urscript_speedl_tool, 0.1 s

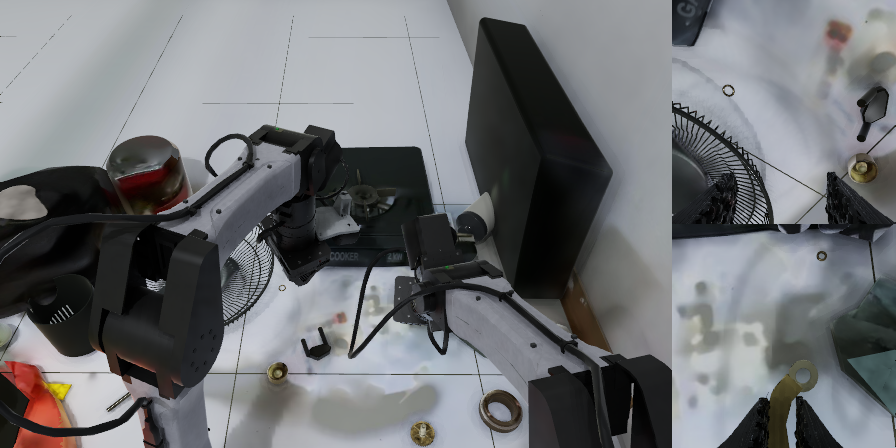R 138 652 456, 5 85 53, 100 0 -10, 16. L -63 603 490, -5 99 12, 51 13 -85, 46. Camera 745, 0 72 70, 100 0 0

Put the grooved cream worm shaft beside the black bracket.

speedl(in_tool([-0.021, -0.140, 0.019, 0.27, 0.03, -0.38]), a=5) # right
rq_move(255) # right
speedl(in_tool([0.077, -0.101, 0.015, 0.07, 0.08, 0.51]), a=5) # left
rq_move(129) # left
